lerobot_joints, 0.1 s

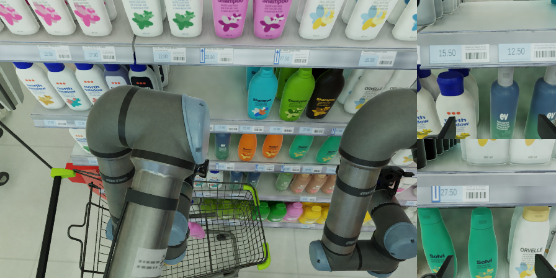R joints -86 -162 -136 95 86 1, 511 -423 -70, 91 0 -40, -1 -100 0, 88. L joints -101 -159 -131 86 100 -5, 515 114 -72, 91 -1 -41, -1 -100 0, 87. Camera 72 1 749, 52 5 -85, 5 -100 -2
{"right_j1.pos": -86.3, "right_j2.pos": -162.5, "right_j3.pos": -136.2, "right_j4.pos": 94.7, "right_j5.pos": 86.5, "right_j6.pos": 1.4, "right_grip.pos": 100, "left_j1.pos": -101.3, "left_j2.pos": -159.2, "left_j3.pos": -131.2, "left_j4.pos": 86.1, "left_j5.pos": 100.0, "left_j6.pos": -4.6, "left_grip.pos": 100}

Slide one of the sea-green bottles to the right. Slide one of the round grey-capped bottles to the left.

{"right_j1.pos": -86.8, "right_j2.pos": -164.8, "right_j3.pos": -134.0, "right_j4.pos": 95.8, "right_j5.pos": 86.9, "right_j6.pos": 1.2, "right_grip.pos": 100, "left_j1.pos": -102.3, "left_j2.pos": -161.5, "left_j3.pos": -128.7, "left_j4.pos": 86.7, "left_j5.pos": 101.0, "left_j6.pos": -4.9, "left_grip.pos": 100}
